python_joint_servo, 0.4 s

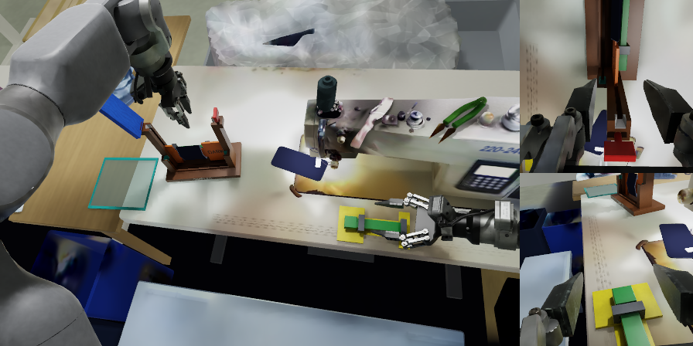R joints -147 -20 78 98 68 27 -38, 419 -117 110, 18 93 -32, 98 -19 2, 64. L joints 114 71 -49 -56 118 -6 -75, 616 315 228, 1 0 -100, 100 8 1, 41. Camera 154 -2 870, 44 18 -88, 8 -98 -16
right.servo_j([-2.565, -0.352, 1.354, 1.717, 1.185, 0.469, -0.661])
right.gripper.move(0.064)
left.servo_j([1.988, 1.237, -0.853, -0.969, 2.054, -0.108, -1.305])
left.gripper.move(0.041)

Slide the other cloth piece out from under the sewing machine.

right.servo_j([-2.588, -0.338, 1.381, 1.594, 1.160, 0.458, -0.808])
right.gripper.move(0.063)
left.servo_j([1.837, 1.192, -0.832, -1.200, 2.059, -0.169, -1.230])
left.gripper.move(0.042)
